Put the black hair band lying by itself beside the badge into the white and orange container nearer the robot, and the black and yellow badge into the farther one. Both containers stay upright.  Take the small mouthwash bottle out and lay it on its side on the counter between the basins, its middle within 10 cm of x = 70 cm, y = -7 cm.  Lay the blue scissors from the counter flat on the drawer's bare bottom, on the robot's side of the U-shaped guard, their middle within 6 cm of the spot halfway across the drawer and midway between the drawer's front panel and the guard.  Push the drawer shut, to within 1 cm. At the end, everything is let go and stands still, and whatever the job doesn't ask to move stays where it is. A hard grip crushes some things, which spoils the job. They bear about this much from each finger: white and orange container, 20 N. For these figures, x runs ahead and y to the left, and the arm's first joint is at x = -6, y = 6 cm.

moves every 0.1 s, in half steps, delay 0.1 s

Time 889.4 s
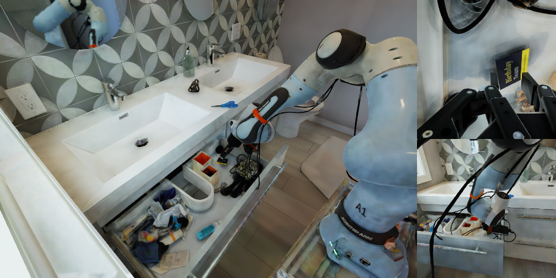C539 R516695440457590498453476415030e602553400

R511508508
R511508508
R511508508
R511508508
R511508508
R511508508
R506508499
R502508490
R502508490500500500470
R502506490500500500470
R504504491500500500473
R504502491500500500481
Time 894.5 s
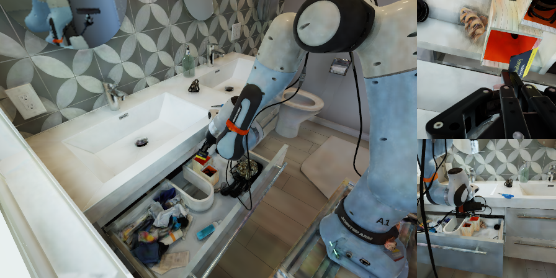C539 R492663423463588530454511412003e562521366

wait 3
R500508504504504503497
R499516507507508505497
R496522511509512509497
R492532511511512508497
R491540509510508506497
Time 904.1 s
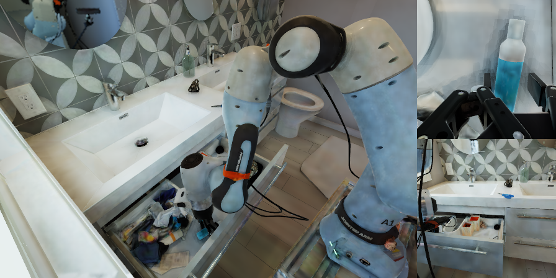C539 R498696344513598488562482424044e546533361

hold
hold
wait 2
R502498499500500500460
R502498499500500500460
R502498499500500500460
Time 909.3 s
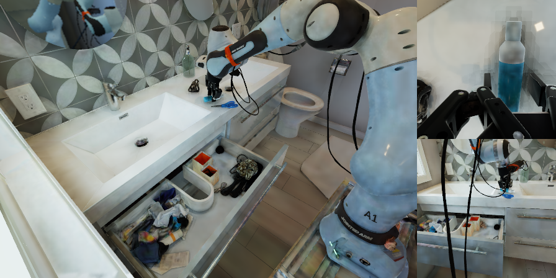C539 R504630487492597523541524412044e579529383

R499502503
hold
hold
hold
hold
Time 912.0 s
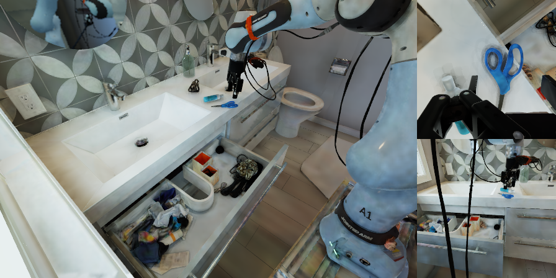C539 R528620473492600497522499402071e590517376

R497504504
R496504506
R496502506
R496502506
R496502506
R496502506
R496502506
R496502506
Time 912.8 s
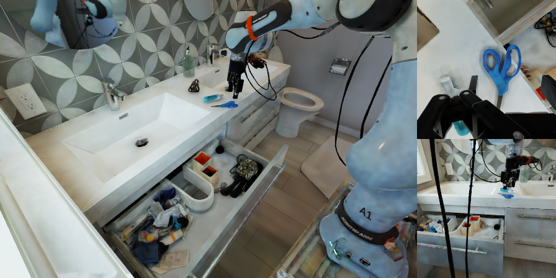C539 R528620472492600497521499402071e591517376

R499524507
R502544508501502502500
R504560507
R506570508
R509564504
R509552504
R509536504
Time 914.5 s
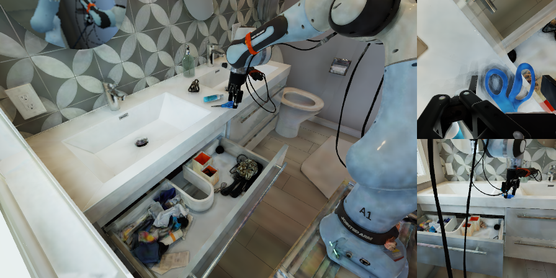C539 R529634473491600498520500402071e591521380

R499496498
R502496499
R502496499
R502494499
R502496499
R501496497
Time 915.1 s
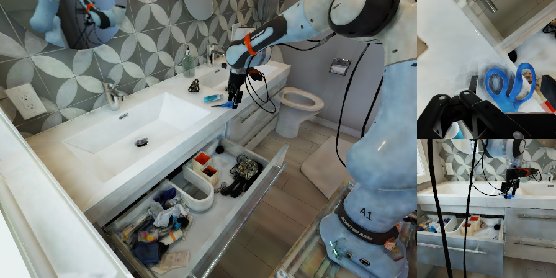C539 R529634474492600498520500402071e590521380

hold
hold
hold
hold
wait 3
R500500500500500500460
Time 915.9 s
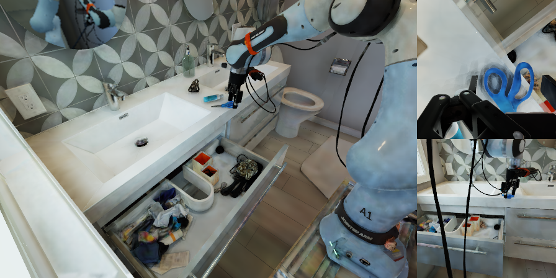C539 R529634473492600498520500402071e590521380

R500500500500500500460
R500500500500500500460
R500500500500500500460
R500500500500500500460
R500500500500500500460
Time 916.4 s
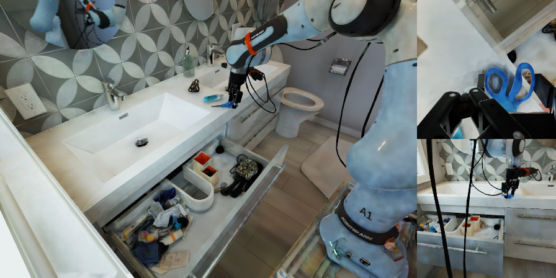C539 R529633473492600498520500402057e590520379

R500500500500500500460
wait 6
R498474496
R496448491
R489434443498490501490
R485428394496480502490
R480446344496468504490
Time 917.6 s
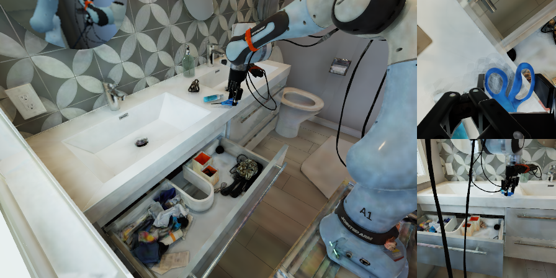C539 R527627470492600499522501402057e590516374

R486464315494462505490
R495482306496458504490
R498494309498458505490
R500508312501458506490
R498516318501458506490
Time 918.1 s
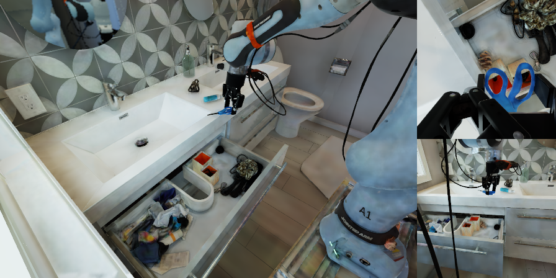C539 R522624436491599492544497410057e590504355

R499530324503458505490
R496540330504456507490
R493556338504456507490
R487566345504454507490
R487584357504454507490
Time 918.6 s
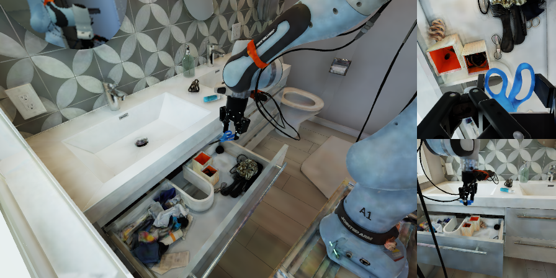C539 R521633405492599489563497422057e589499340

R484598369502454508490
R486620391502464508490
R483638408500474509490
R480658434497482508490
R478674451493490508490
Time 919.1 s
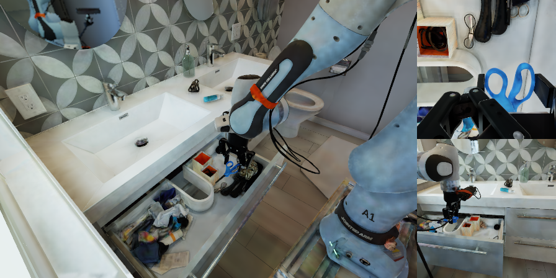C539 R523655381494599491579500439057e584502344

R475670468490496507490
R475662477492498506490
R471630487494500505490
R466600495
R468562498
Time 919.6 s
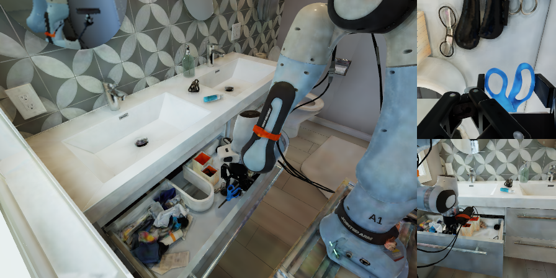C539 R525680376492599488580499440057e574514365

R470536502
R473520504
R474510506
R474508506
R473508504
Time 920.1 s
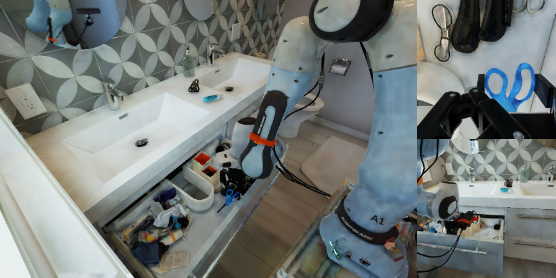C539 R524684376492599488580499440057e570519369

R477510503
R482510500
R490508498
R495504498
hold
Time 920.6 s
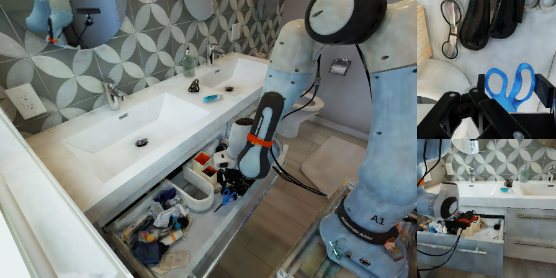C539 R521685376491599488580500440057e569520370

hold
R502496499
R502496499
R502496499
R502496499
R502496499
R502496499
R502496499
R501508502
R501522502
R501534502
R501548502
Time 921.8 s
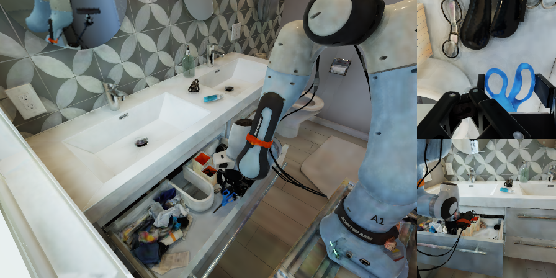C539 R521686376490599488580500440057e568522371

R502556504
R502560504
R502558504
R502556504
R500546504
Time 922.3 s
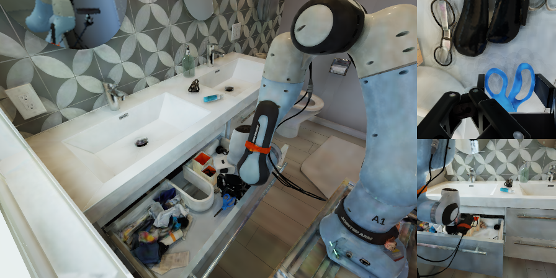C539 R521693375490599487580500440057e565527374

R501538506
R499528507
R500520509
R502516508501498497514
R502514508501498497505
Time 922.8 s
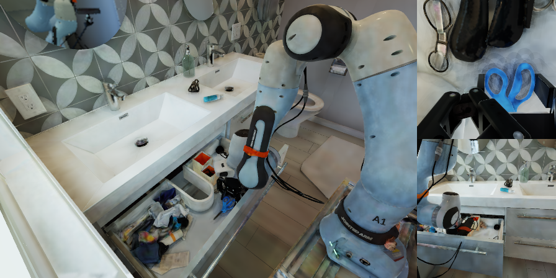C539 R521696375490599487580500440057e562531375

R504514507501498497505
R504514504
R504510503
R503506501
hold
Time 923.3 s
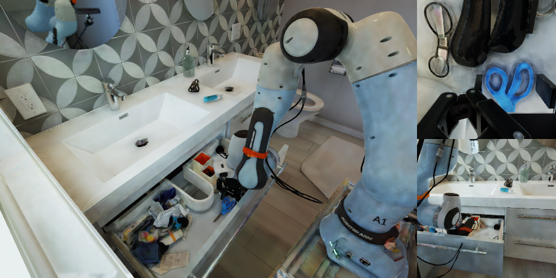C539 R521698376491599487580500440061e562531376

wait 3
R500478500
R502458499
R502436499
R503416496
R503392492500516496500
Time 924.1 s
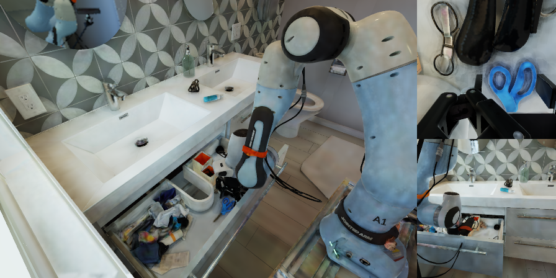C539 R520695377490599488581500441061e563528373

R505374488501530493500
R504346480501552488492
R504324473501568484492
R511308468502578481478
R519300466504584480484
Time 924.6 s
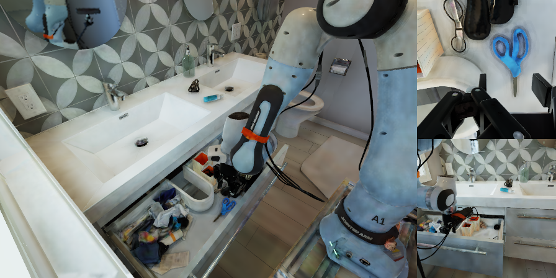C539 R514672375493599489558495419050e572512358

R534310452505588479469
R546326439507592479478
R561368407507594479479
R568406381507596479488
R577448354507594479490
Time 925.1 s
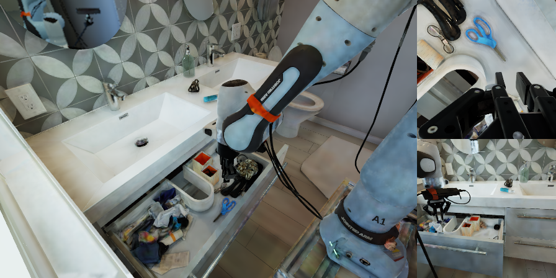C539 R516644362501600491504491400013e587498327

R583476344507590479494
R583494344510590479491
R582502352510590479495
R567526379510576484494
R554548406510560488500
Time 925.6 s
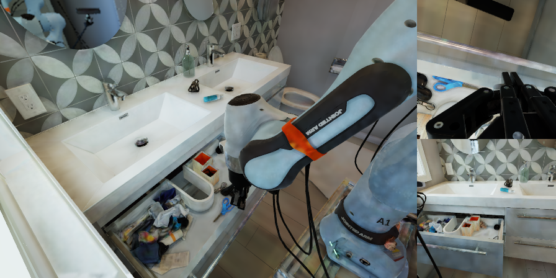C539 R526643331510599490450496414001e597497308

R534580443506538495500
R515606468504522498500
R502612481497514499500
R494612483492510497500
R482584482484508499500
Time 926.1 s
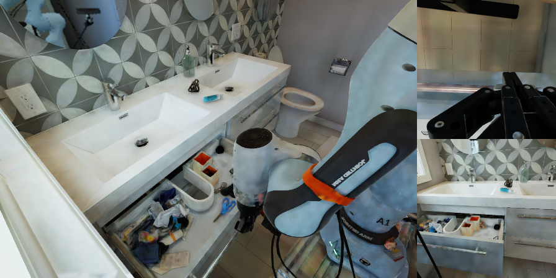C539 R530657326511599499439506421000e589498314

R472560485483508502500e411530652
R468536494487508502500
R467518505492506502500
R469508509497504504500
R472502512
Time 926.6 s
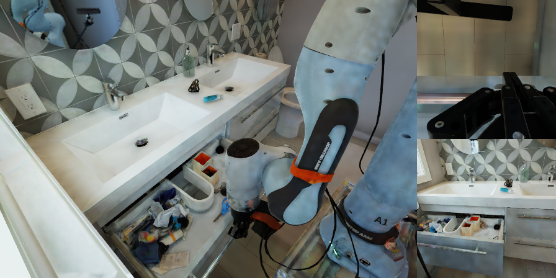C539 R527665326511599492437501422000e576501335

R467498519504502507500
R455496527504502509500
R442496540505502511500
R428496552506504513500
R411494564508504516500
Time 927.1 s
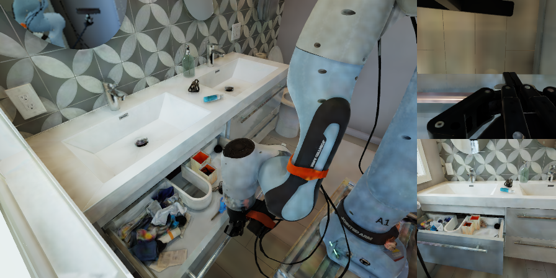C539 R523665329510599495437502422000e573503337

R401494574509504518500
R386494586510504520500
R377494593512502519500
R368494602513502521500
R360494606513502522500
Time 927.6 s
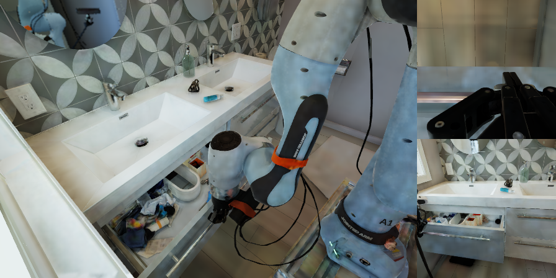C539 R507665342501600501437502422000e568506342

R356494610514502524500
R354494611514502524500
R356496610513502522500
R357496607513502522500
R365498601513502521500
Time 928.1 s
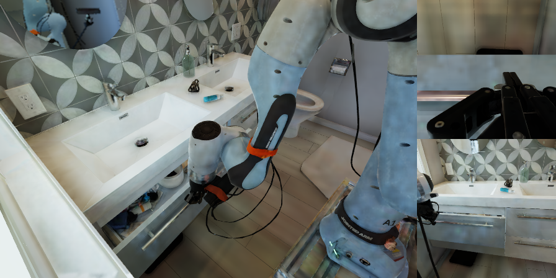C539 R486665360489599510436501423000e561512346

R372498593512502519500
R394500575510500515500
R413500559506500513500
R432502543503500510500
R446504531
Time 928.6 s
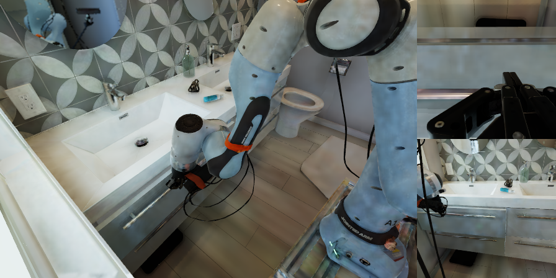C539 R469664374482597517436501423000e554518350

R463506521
R474506515
R483506511
R488504508
R491502509
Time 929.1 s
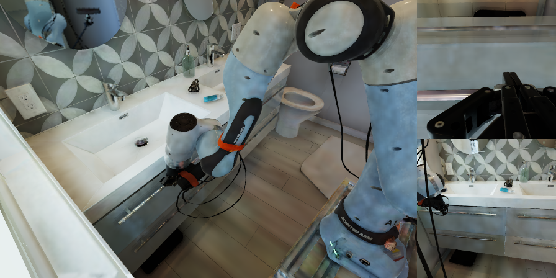C539 R465665376480597517436500424000e552520351

R491500509
R491500509
R493500508
R492498506
R494498505
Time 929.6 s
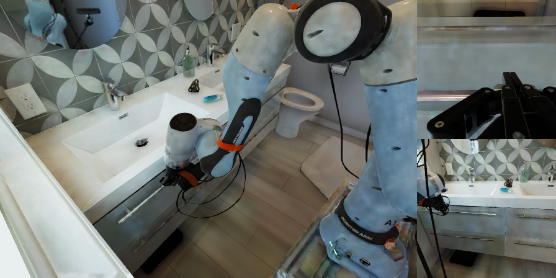C539 R464665376480597516436500423000e552520352

R496498504
R497498504
R497496504
R497496504
R497496504
R497496504
R497496504
R497496504
R497496504
R497496504
R513494489
R529490477
R549472460502500499534
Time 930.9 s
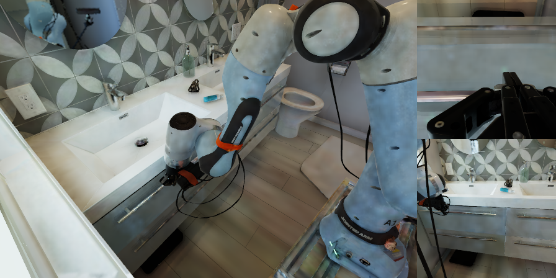C539 R464665377480597516436499423000e553520352

R572456442502500499534
R588440429502500499540
R597432422502502499540
R592436429500504500540
R585446437500504500540
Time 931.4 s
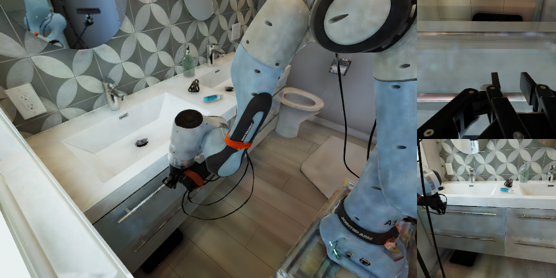C539 R470658370480597516437500422035e558514348

R569466450499504498540
R556482461499504498540
R547492468497506499532
R542498472497506499524
R538498474497506499516
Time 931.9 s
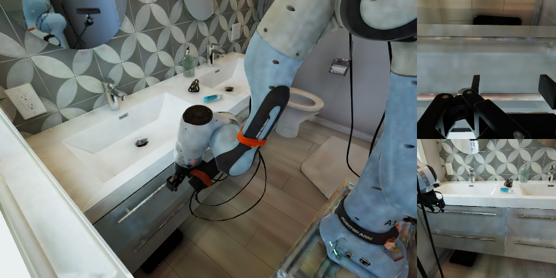C539 R474654367479596517438500422071e563509344

R538498474497504499508
R532496475
R526496480
R515498486
R507500492
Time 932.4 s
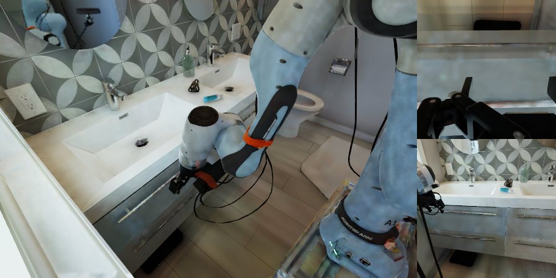C539 R479653364480597516436500423083e565508343

hold
R496504502
R495504503
R496504504
R496504504
R496504504
R496504504
R496504504
R496504504
R495504503
R495504503
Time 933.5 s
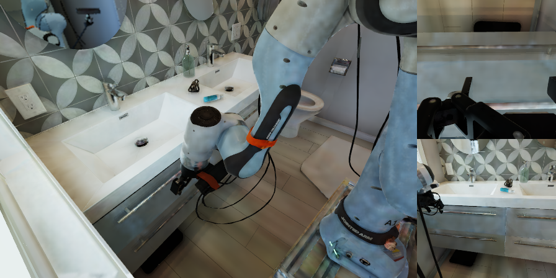C539 R480653364480597516436500423083e566507342

R496504500
R497504499
R497504499
hold
hold
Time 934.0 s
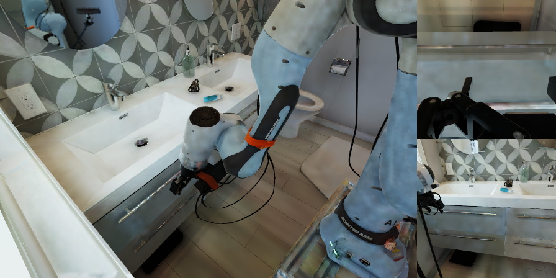C539 R479654364480597516436500423083e565507342

hold
hold
hold
hold
hold
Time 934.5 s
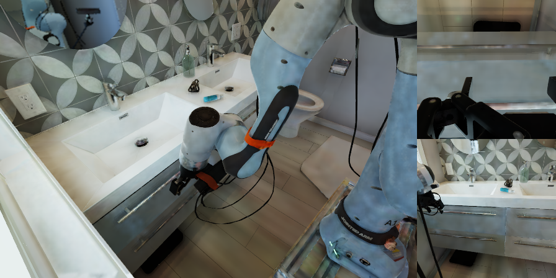C539 R479654364480597516436500423083e565508342

hold
hold
hold
hold
hold
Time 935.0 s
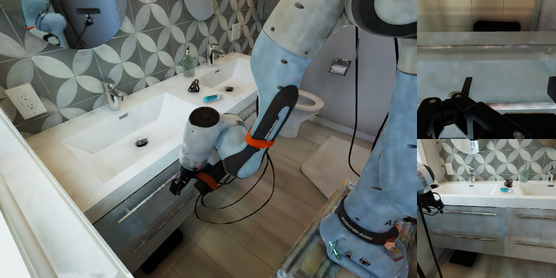C539 R479654364480597516436500423083e565508342

hold
hold
hold
hold
hold
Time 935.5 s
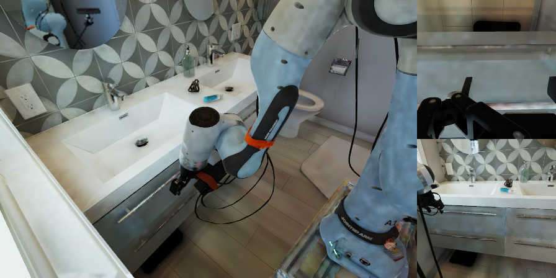C539 R479654364480597516436500423083e565508342

done
